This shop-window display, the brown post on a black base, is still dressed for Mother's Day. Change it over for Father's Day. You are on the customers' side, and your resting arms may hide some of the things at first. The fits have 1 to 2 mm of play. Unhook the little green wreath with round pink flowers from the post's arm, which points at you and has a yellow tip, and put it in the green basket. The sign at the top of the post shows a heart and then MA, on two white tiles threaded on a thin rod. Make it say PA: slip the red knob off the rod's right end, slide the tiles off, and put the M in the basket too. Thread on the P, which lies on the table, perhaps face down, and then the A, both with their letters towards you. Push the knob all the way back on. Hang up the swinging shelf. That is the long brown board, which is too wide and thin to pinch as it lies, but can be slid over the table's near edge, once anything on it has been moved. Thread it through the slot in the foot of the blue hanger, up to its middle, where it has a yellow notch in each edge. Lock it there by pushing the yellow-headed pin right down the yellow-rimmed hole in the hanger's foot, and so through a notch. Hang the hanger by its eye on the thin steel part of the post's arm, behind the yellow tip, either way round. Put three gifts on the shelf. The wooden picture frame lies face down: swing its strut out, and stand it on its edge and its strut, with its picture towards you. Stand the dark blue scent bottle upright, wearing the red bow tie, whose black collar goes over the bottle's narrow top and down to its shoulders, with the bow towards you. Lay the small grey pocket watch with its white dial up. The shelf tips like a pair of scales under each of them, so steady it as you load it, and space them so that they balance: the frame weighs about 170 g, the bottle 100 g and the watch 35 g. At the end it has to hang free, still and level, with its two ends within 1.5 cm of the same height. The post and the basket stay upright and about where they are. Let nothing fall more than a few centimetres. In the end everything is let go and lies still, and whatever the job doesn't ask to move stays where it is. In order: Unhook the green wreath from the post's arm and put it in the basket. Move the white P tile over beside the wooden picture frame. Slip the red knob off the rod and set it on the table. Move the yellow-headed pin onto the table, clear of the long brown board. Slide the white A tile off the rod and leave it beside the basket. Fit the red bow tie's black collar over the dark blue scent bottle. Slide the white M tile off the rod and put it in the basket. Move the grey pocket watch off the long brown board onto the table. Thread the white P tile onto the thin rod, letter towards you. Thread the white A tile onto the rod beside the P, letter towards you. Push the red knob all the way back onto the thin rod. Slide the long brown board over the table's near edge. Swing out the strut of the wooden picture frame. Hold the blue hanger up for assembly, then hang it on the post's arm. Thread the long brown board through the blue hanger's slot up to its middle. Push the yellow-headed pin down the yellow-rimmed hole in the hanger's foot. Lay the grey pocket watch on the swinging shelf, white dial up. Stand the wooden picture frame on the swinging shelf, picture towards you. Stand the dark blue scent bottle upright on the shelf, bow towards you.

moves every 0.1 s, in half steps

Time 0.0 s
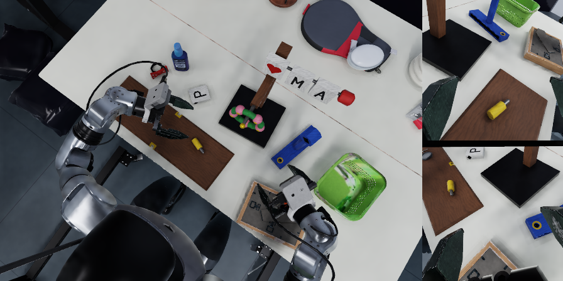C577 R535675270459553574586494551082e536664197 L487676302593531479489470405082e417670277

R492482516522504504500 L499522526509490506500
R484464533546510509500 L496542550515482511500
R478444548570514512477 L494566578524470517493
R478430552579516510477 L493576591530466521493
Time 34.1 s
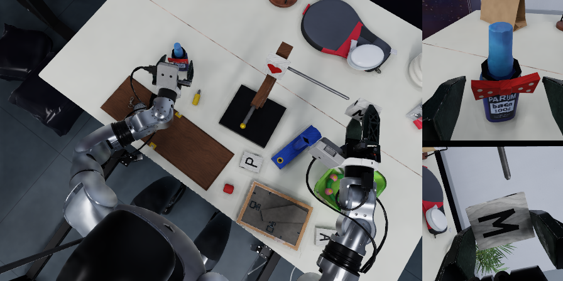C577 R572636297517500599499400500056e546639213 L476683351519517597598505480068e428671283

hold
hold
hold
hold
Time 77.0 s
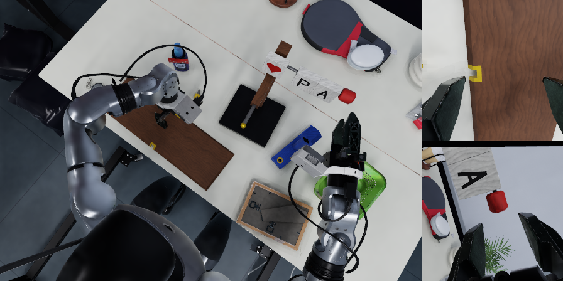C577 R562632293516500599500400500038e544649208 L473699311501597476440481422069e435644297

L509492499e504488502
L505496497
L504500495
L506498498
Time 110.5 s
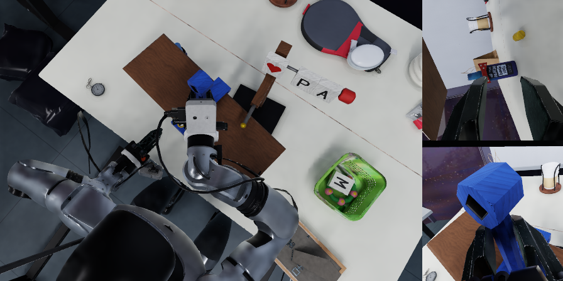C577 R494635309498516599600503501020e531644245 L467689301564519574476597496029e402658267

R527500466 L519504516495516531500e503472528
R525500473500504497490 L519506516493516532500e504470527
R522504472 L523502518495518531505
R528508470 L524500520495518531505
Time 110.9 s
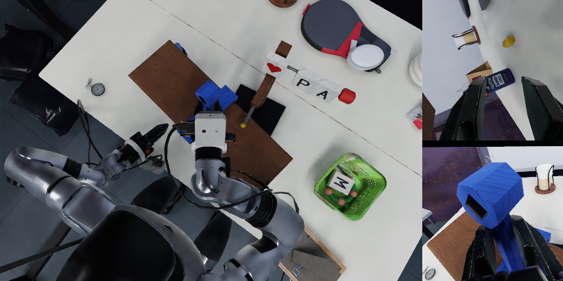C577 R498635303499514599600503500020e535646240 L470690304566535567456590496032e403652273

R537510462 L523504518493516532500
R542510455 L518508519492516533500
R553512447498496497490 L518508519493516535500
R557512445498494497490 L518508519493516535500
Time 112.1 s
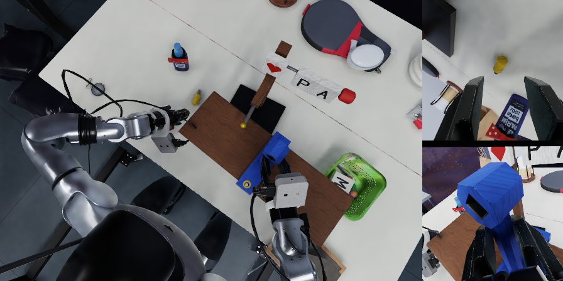C577 R529640278488518598599501512020e541651196 L480694314547578542413548509037e414646287

R544494476 L510508527494514536500
R538498481502498499490 L510506527494514536500
R523502488 L508506529494514536500
R514502495 L510504527493514535500
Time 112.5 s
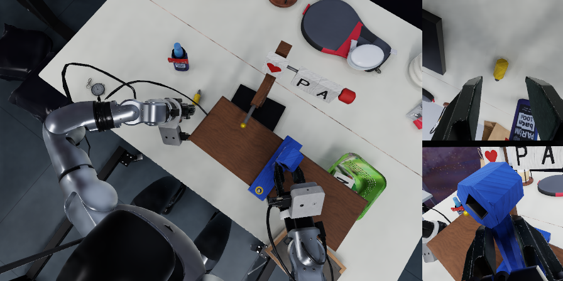C577 R534639275487516598599499514020e540652192 L483696318533588535406529518038e423649292

R507504500 L510504525493514535500
R506508501 L510500527494512533500
R506508501 L506500525494510529500
R504508499 L506498523495508523500
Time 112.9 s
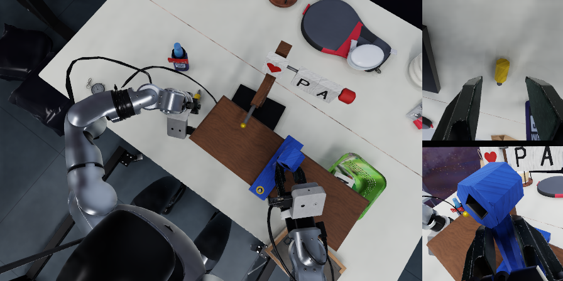C577 R534639275487516598599499513020e540652192 L485698321518594529404510526038e434649296

R504506499 L510496520495508521500
R502504499 L511492522495508521500
L510490515497504512500
L504490509
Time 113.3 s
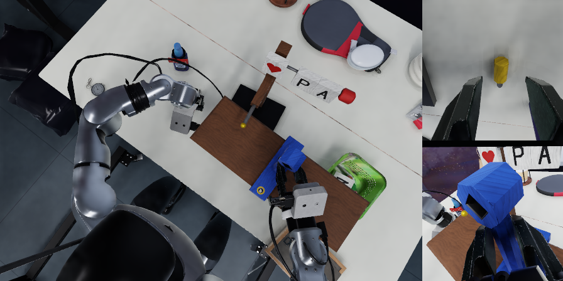C577 R535640275487516598599499513020e540652192 L486699323507596526405499530038e441648297

L505488507
L511486505
L511484505
L511484505501500494500
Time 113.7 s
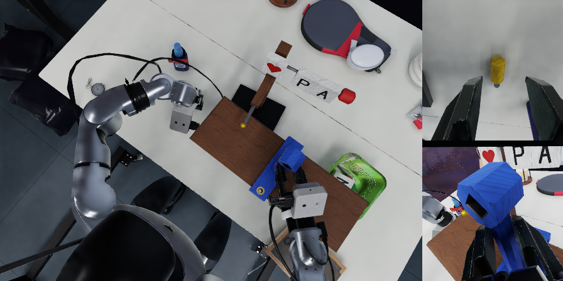C577 R535640275487516598599500513020e540652192 L485699323507596526405498530038e442648297

L510486503
L507490503
L504494502
L501496502
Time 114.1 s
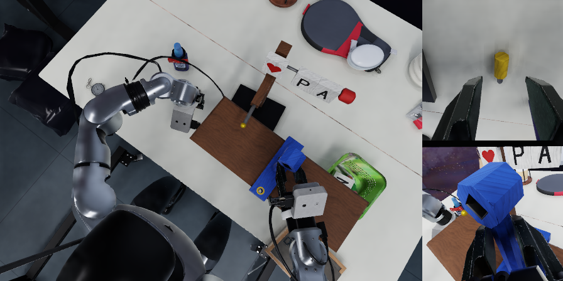C577 R535640275487517598599500513020e540652192 L486697324508596526405500530038e442647297

hold
hold
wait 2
L504528509499500498500
L506554518498502497500
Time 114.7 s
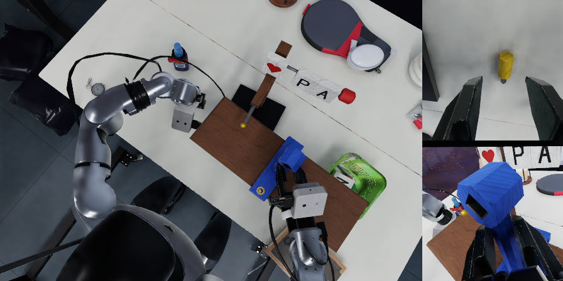C577 R535640275487517598599500513020e540652192 L488699324511596525405503530038e443648297

L501562522
L490556520
L493534510
L493520505
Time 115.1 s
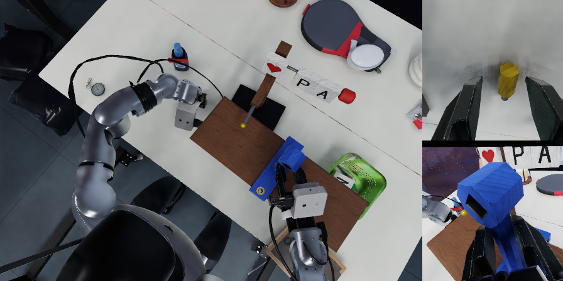C577 R535640275487517598599500513020e540652192 L488706327512596525405504530038e446650297

L493510500501500504461
L494510499501500504461
L494508499500500503476
L494508499500500503485
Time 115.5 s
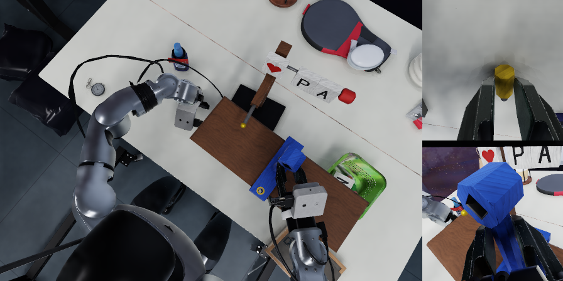C577 R535640275487517598599500513020e540652192 L488706327511596525405503530015e446650297

L496508498500502503485
L496508498500502503485
L496506498
L498506497
L498506497
L498506497
L498506497
L498506497
L498506497
L498506497
L498506497
L498506497
L498506497
L498506497
L498506497
L499476498
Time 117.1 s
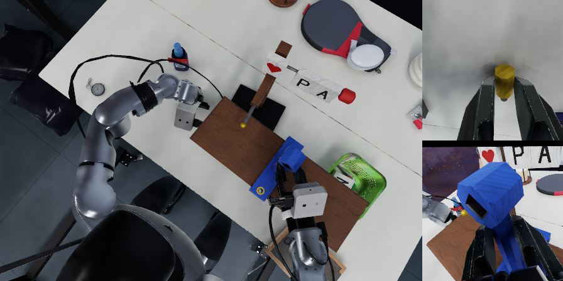C577 R535640275487517598599500513020e540652192 L488706327510596526405502531015e445650297

L499446498499498498490
L495414493486492483490
L498394487477488467490
L494382475461482452490
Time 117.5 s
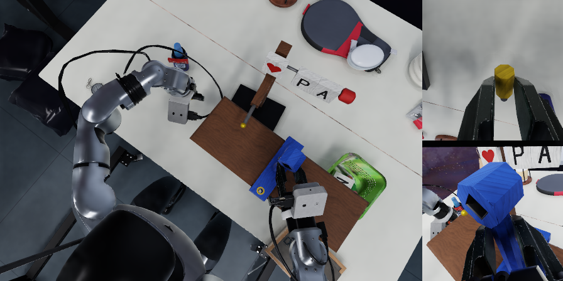C577 R535640275487517598599500513020e540652192 L484693327516597519403512523015e440645297

L494372467453480440490
L491364467447476432490
L494360465447476430490
L494360465446474431490
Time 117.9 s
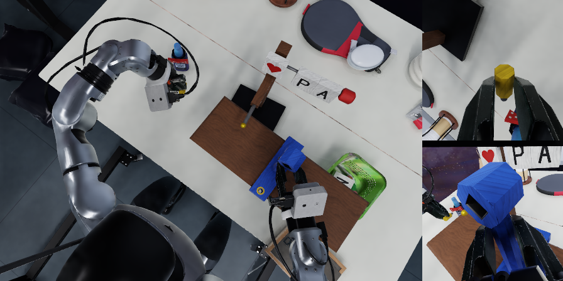C577 R535640275487517598599500513020e540652192 L481672322548588497412548499015e429639295

L495364462444474435490
L511380450443474445490
L528394436445478453490
L553426416446484469490
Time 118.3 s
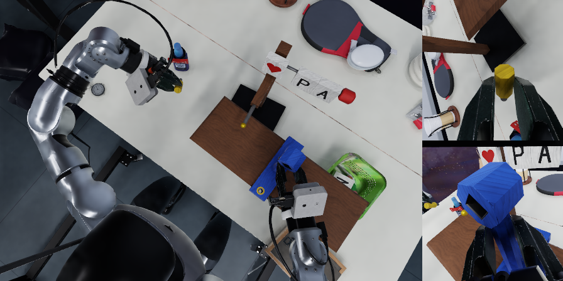C577 R535640275487517598599500513020e540652192 L482654314572567482432565467015e421635292

L572448405444486481490
L587466391444490491490
L592474388444488498490
L592480385442490502490
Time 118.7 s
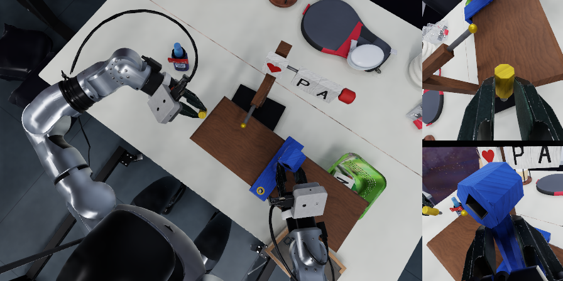C577 R535640275487517598599500513020e540652192 L497648295577554467438554443015e422634291

L591484386444490503490
L589486390445488505490
L587484391445488505490
L585486392445488505490
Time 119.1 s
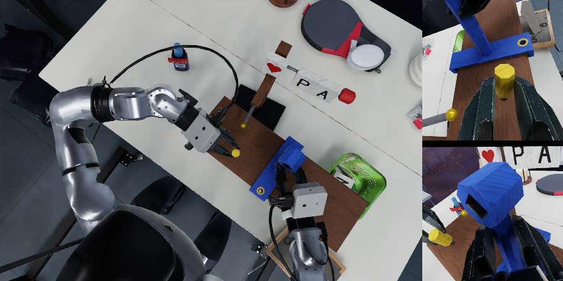C577 R535640275487517598599500513020e540652192 L514646275578543454439530426015e433635296

L583484396446488504490
L570488416456490504490
L556490433465492503490
L534508468478492501490
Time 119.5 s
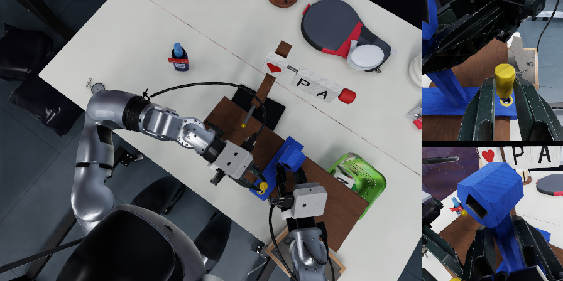C577 R535640275487517598599500513020e540652192 L526646259579533448442509419015e447640298

L517528486487496499490
L506522501
L504502499
L502490499
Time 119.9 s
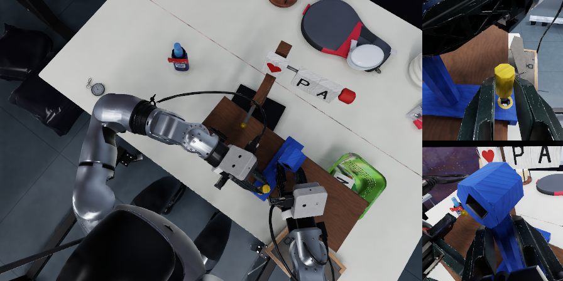C577 R535640275487517598599500513020e540652192 L527650259579532448444504417015e449643298

L502490499
L502490499
L502490499
L500490500
L500492500
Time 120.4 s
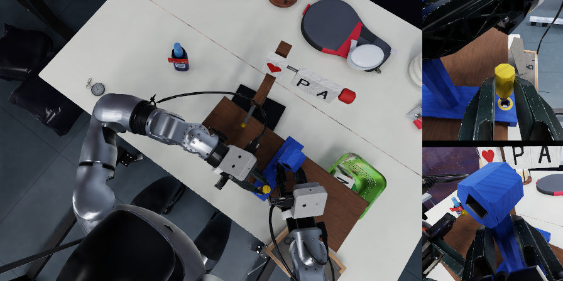C577 R535640275487517598599500513020e540652192 L527650259580531448444505417015e449643297

L500494500
hold
hold
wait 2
L496502501
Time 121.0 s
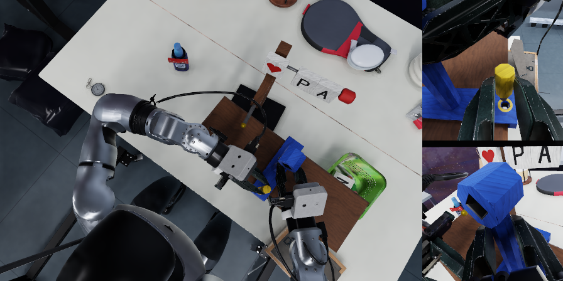C577 R535640275487517598599500513020e540652192 L527649259580530448444505417015e449643298

L493506500498500501490
L494508499
L497510500
L500512500
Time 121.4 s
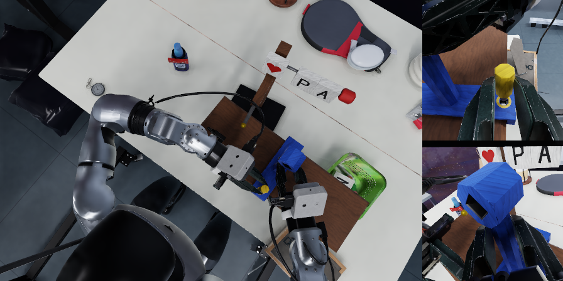C577 R535640275487517598599500513020e540652192 L527650259580530448444505417015e448644298

L500514500
L499516498
L498518497
L499520496
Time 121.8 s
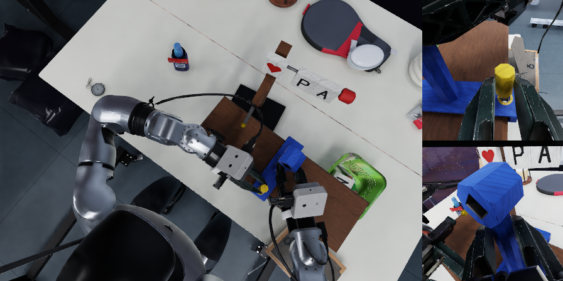C577 R535640275487517598599500513020e540652192 L527652259580530448444505417015e447645297

L500522497
L499524498
L500526500
L500522500
